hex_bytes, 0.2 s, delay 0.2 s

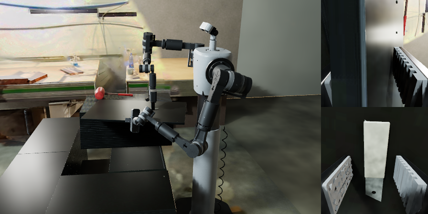R -55 698 1903, 0 100 0, -11 -1 99, 41. L -186 722 1726, -25 34 90, 4 -93 36, 34. Camera 1031, 0 34 94, 100 0 0

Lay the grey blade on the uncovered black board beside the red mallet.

8018107EF8008008008AD800800800800800800FFF
